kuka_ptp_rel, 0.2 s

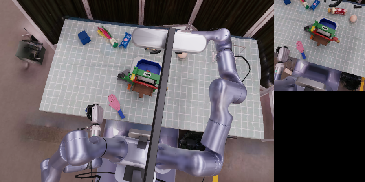R joints 96 -64 -8 -35 -141 67 152, 440 22 408, -75 64 -20, 66 73 -15, 28, tips -28 94 111, -47 117 136, -41 79 80, -55 82 68, -71 77 58. L joints 29 -108 -1 -90 -77 -80 -64, 192 322 61, 23 62 -75, 95 -31 4, 34, tips 10 99 124, 30 123 149, 33 77 94, 46 80 80, 63 78 73. Camera 20 15 1177, 28 4 -96, 14 -99 0

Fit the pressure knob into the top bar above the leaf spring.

R: PTP_REL {A1 0.01, A2 -0.03, A3 0.00, A4 0.09, A5 0.00, A6 0.05, A7 0.03}
R: GRIP(34.7)
L: PTP_REL {A1 -0.83, A2 3.76, A3 1.86, A4 -2.89, A5 1.93, A6 -0.23, A7 -3.57}
L: GRIP(14.4)
